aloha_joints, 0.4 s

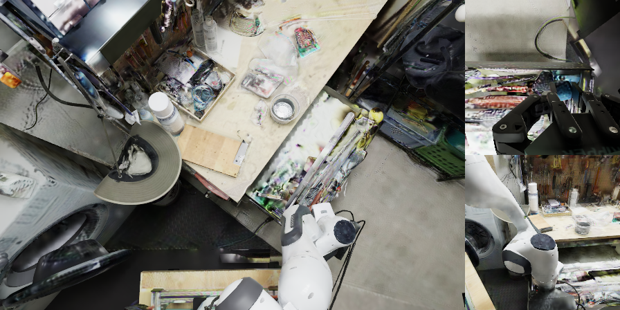R joints -39 24 -10 -134 15 158 -115, 327 -400 -116, 1 -1 -100, -80 60 -2, 28. Camera 369 -73 1013, 23 0 -97, -1 -100 0
[-0.673, 0.426, -0.175, -2.331, 0.259, 2.757, -2.005, 0.32]

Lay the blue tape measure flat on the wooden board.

[-0.467, 0.075, -0.201, -2.433, 0.073, 2.508, -1.591, 0.00]
